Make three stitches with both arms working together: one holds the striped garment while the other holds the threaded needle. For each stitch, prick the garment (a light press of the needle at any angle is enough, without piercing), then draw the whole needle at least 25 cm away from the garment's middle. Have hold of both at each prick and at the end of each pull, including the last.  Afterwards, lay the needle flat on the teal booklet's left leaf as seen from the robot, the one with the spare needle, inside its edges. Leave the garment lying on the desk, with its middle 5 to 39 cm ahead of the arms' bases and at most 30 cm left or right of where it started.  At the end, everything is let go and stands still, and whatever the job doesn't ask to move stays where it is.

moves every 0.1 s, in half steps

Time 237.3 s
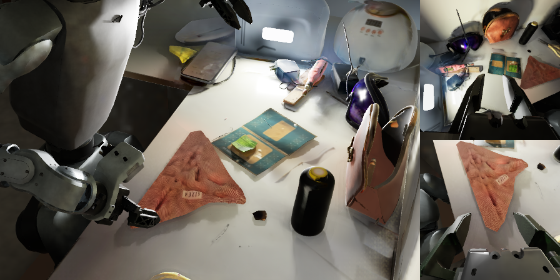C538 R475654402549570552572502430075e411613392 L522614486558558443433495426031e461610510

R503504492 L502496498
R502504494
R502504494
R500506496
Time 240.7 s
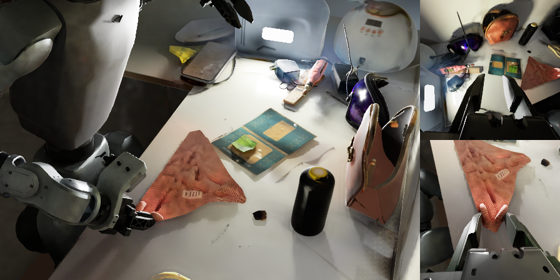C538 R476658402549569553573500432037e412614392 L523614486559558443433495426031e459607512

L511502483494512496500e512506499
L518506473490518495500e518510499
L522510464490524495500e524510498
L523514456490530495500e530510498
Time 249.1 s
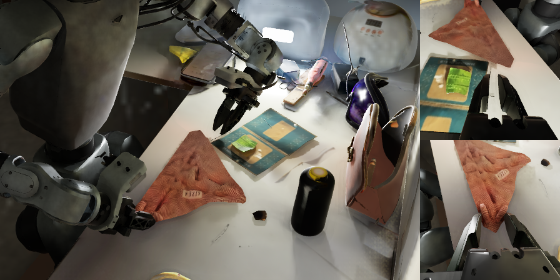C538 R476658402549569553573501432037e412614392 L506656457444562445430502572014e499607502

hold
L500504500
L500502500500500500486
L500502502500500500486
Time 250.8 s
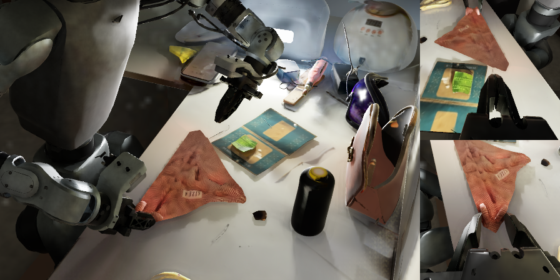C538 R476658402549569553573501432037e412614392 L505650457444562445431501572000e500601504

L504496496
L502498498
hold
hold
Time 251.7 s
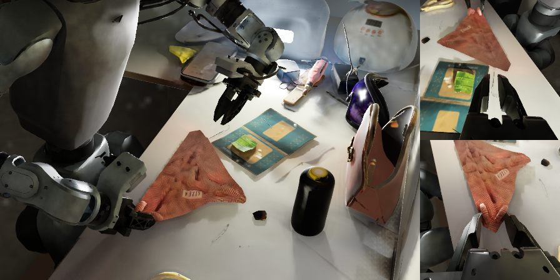C538 R476658402549569553573501432037e412614392 L506651457445562444430502571013e500601504

L498512502504498500500
L498512502
L496512504
L496512502502498502500
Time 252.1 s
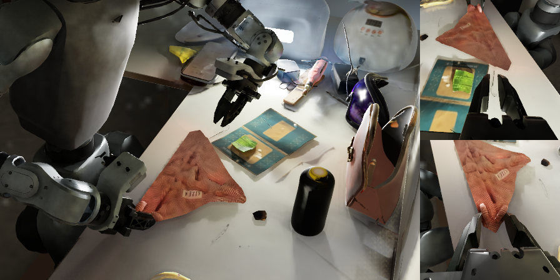C538 R476658402549569553573501432037e412614392 L506652457446563444429501570013e500602504

L496512502
L496512502504498502500e506496498
L496512504e506494498
L496510504
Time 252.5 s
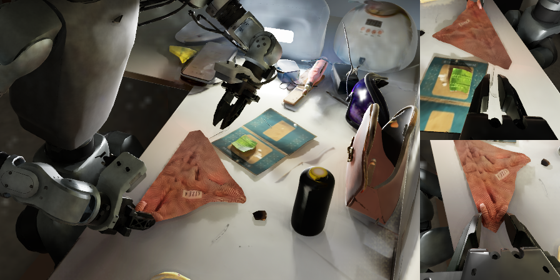C538 R476658402549569553573501432037e412614392 L506654457446563445428500570013e500601504

L496510502502498502500
L498508500
L500506500
L498506500
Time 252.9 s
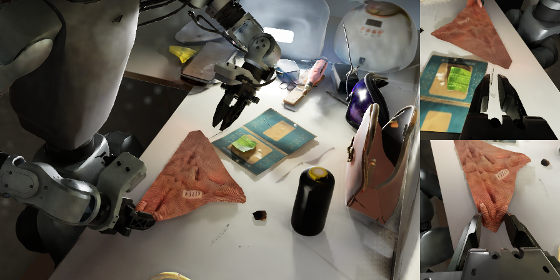C538 R476658402549569553573501432037e412614392 L506655457446563444428499569013e500602504

L498504502
hold
hold
hold
L500504502
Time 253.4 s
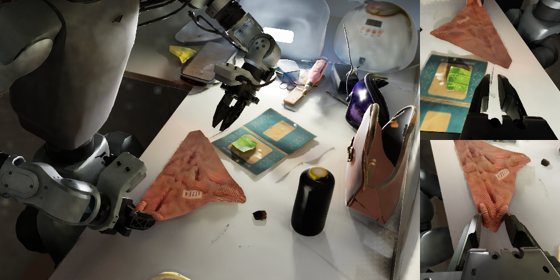C538 R476658402549569553573501432037e412614392 L506655457446564445428499569013e500602503

L502506502
L502506502
L502506502
L502506502
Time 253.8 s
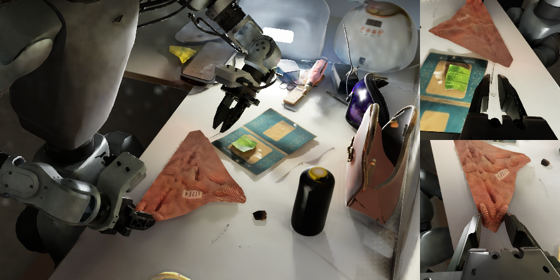C538 R476658402549569553573501432037e412614392 L506656458446563444427499569013e500603503

L500506500
L500504500
L500506500
L502506500
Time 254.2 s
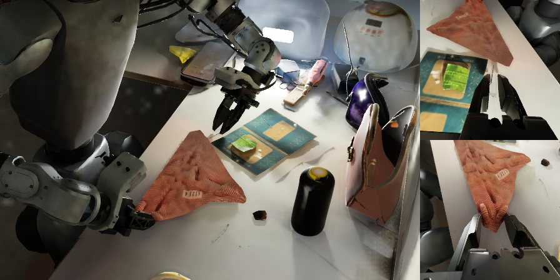C538 R476658402549569553573501432037e412614392 L506657458446563445428499569013e500604503

L502508500
L502506500
L500500500
L500500500500500500500
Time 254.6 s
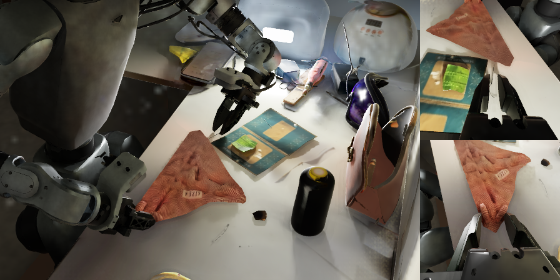C538 R476658402549569553573501432037e412614392 L506657457446563445428500570013e500604502

hold
hold
hold
L500504502
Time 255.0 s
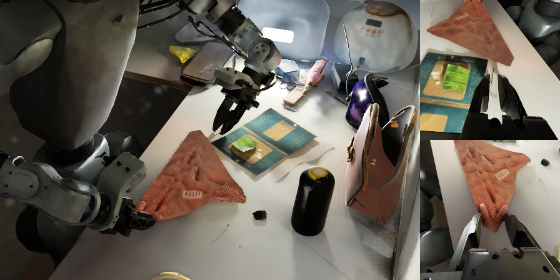C538 R476658402549569553573501432037e412614392 L506657457446563444428500570013e500604502

L500504502500500500487
L500504500500500500487
hold
hold
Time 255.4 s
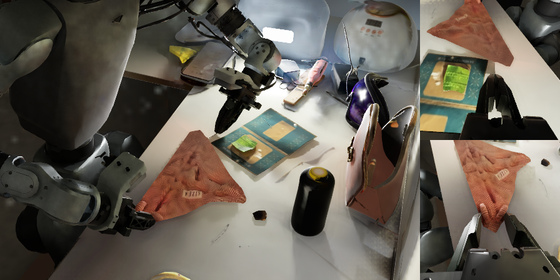C538 R476658402549569553573501432037e412614392 L506657457446563444429501570002e500604502

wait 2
L500476500
L500448500
L498452496
L499472488
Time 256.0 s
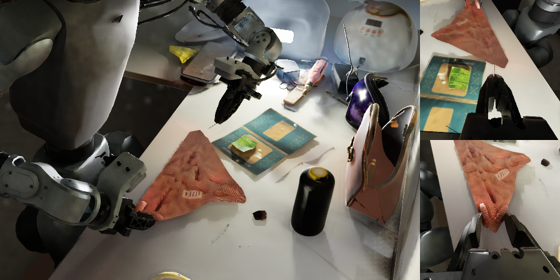C538 R476658402549569553573501432037e412614392 L505652459446564446429499570002e500599505

L501490490
L504494496
L504494496
L504494496
L502496498
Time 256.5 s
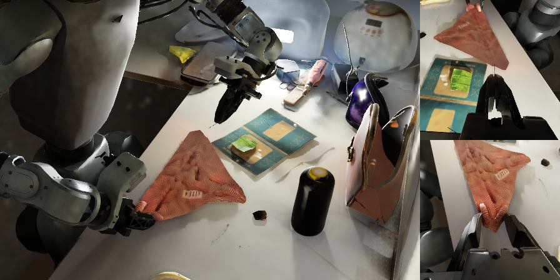C538 R476658402549569553573501432037e412614392 L505651458446563445428499570002e500599505

L502496498
hold
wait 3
L500500498e500500500
L499500492502498502499e502500498
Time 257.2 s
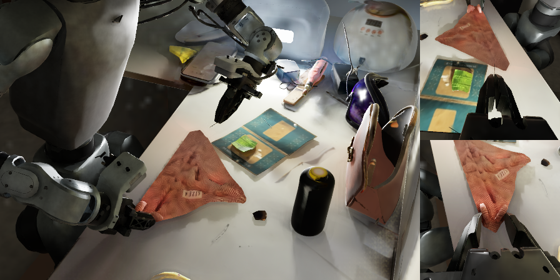C538 R476658402549569553573501432037e412614392 L506651457446563445428500570002e500599505

L499502486502496502499e502502498
L498502478504494504499e504502496
L496504470504492506499e504504496
L493504462506492506499e506504494
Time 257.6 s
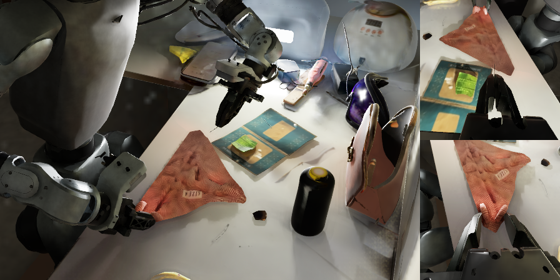C538 R476658402549569553573501432037e412614392 L506651453447563443425497566002e501599504

L489506461508490505499e506504494
L487506459510490503499e506504494
L485506459512490503499e505506492
L483506459514490501499e507506491
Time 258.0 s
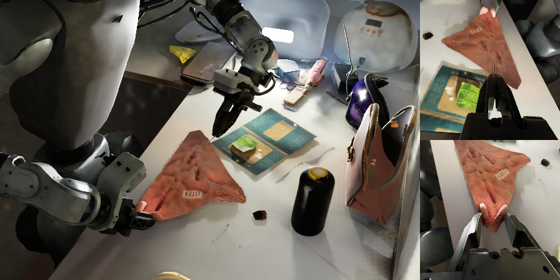C538 R476658402549569553573501432037e412614392 L504651446450565443421491560002e502600503

L485506461516490499499e507506489
L485506463516492495499e509506489
L484508469518492493499e509506489
L484506475519492491499e507504489
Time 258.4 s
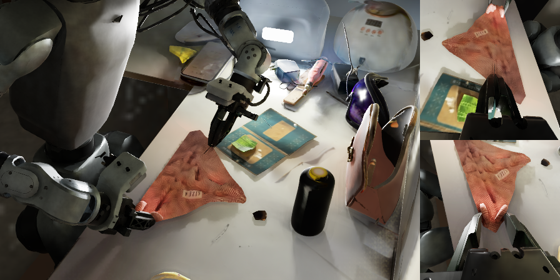C538 R476658402549569553573501432037e412614392 L502652439456572447417488554002e503601501

L483508483519492489499e507504489
L487506487519494487499e507504489
L489504493519494485499e507504489
L492502497517496483499e507504489
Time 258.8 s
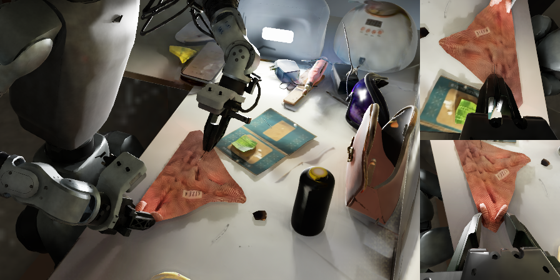C538 R476658402549569553573501432037e412614392 L500653437464581453413489548002e505601500

L494502502515496481499e505504492
L498500502513496479499e505504492
L500498502511496481499e505504492
L502496502509498483499e507504491
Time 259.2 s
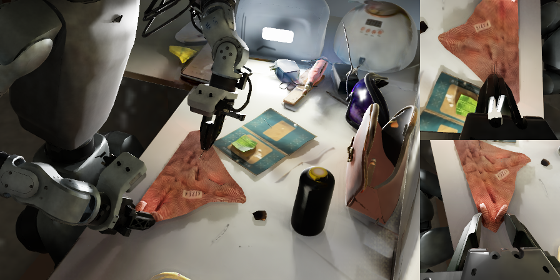C538 R476658402549569553573501432037e412614392 L500653437474587459411494545002e505601499

L502496504509498485499e505502492
L504498502505500488499e504502494
L502498500503500492499e502502496
Le502502498
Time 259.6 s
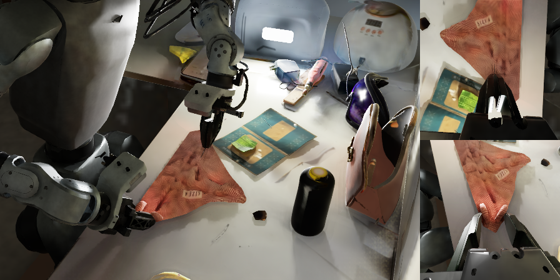C538 R476658402549569553573501432037e412614392 L500653438480590462410498543002e506601498

hold
hold
hold
hold
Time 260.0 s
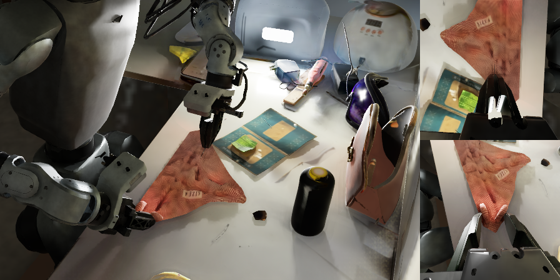C538 R476658402549569553573501432037e412614392 L500652438480590462410498544002e506601498

hold
hold
hold
L500504500
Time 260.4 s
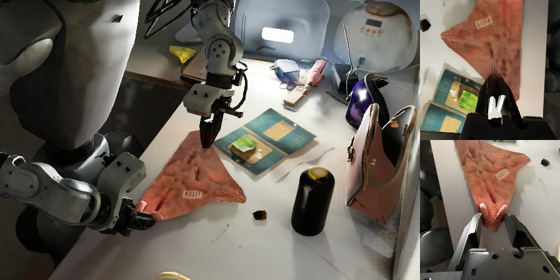C538 R476658402549569553573501432037e412614392 L500653438480590462410499544002e506602498

L500506500
L500506500
L500508502
L498510502
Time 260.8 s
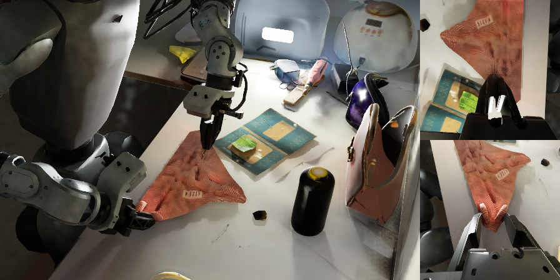C538 R476658402549569553573501432037e412614392 L500653438481590462410499544002e506602498

L498510502
L498508500
L500508502
L500508502
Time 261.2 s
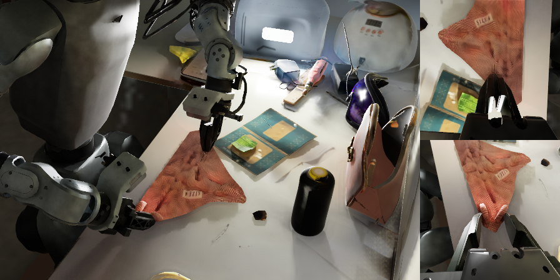C538 R476658402549569553573501432037e412614392 L500654437480590462410499544002e506602497

L500510502
L500510504
L500500500500500500499
L500500500
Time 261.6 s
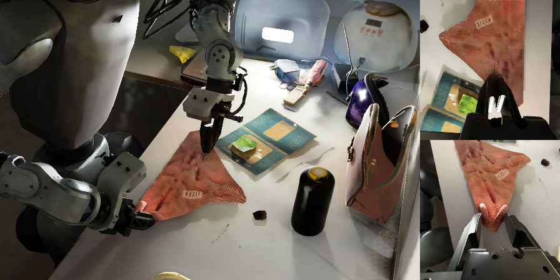C538 R476658402549569553573501432037e412614392 L500655437481590461411500545002e506602498

hold
hold
L528478522503488492499
L557454544509474483499
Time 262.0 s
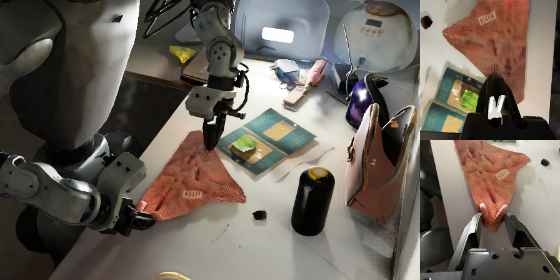C538 R476658402549569553573501432037e412614392 L504653439486592462409503541002e506600499

L576434557511466479499
L578430555511466479499
L580428552511466479499
L580428552511466479499
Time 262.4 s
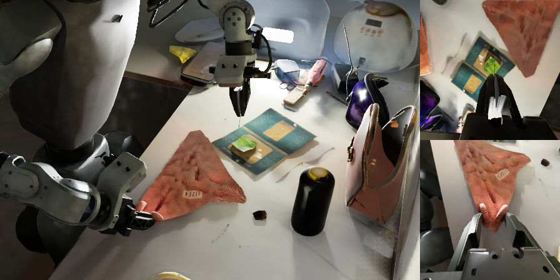C538 R476658402549569553573501432037e412614392 L518641449506595469404514522002e504590504

L580430556511464479499
L582430558510462477499
L585430560510462477499
L585430560510462477499
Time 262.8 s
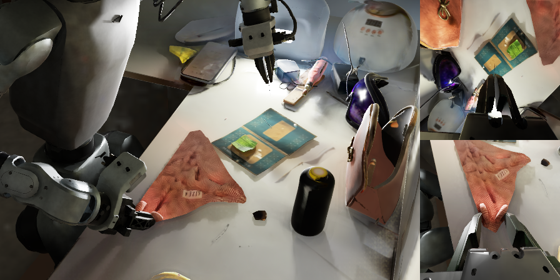C538 R476658402549569553573501432037e412614392 L533629459524595478403526504002e503582505

L587430564512462477499
L583434568513462479499
L556460550509474487499
L526486530506484496499
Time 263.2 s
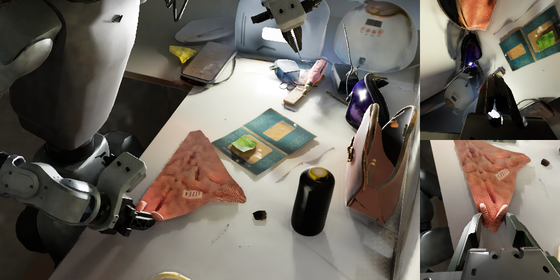C538 R476658402549569553573501432037e412614392 L545620467537592489407536489002e503578505

L507498514502494500499
L507496508
L506496506
L504496504
